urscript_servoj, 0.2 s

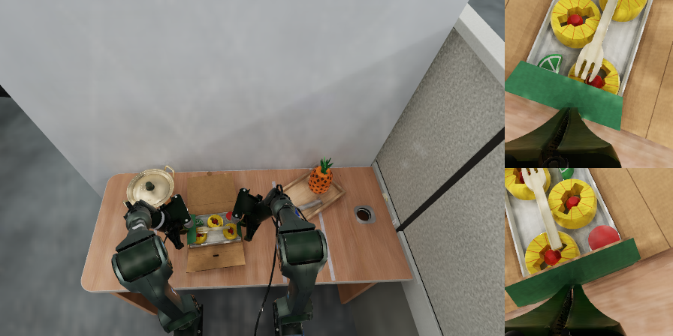R joints 4 99 -49 40 44 -97, 291 -20 48, 6 47 -88, 96 -26 -7, 0. L joints 24 96 -48 -30 54 107, 268 183 54, 13 -39 -91, -89 -45 7, 0. Camera -122 -37 1001, 56 -2 -83, -3 -100 0
servoj([0.0783, 1.7334, -0.8535, 0.6925, 0.7763, -1.6923]) # right
rq_move(255) # right
servoj([0.4186, 1.6823, -0.8309, -0.5193, 0.9357, 1.8665]) # left
rq_move(255) # left

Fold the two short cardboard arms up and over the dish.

servoj([0.4397, 1.7121, -0.8323, -0.4805, 0.8995, 1.8642]) # left
